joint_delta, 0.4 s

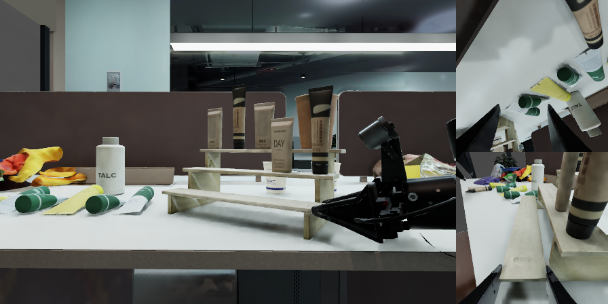R joints 8 120 18 89 -49 -10, 317 -134 39, 54 83 -17, 84 -55 -1, 49. L joints 13 72 47 -35 12 -125, 310 338 96, 50 -9 -86, 63 72 29, 49. Camera -38 -5 116, 100 2 0, 2 -100 0

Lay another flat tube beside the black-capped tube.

R500500500500500500493 L410437477516480611501
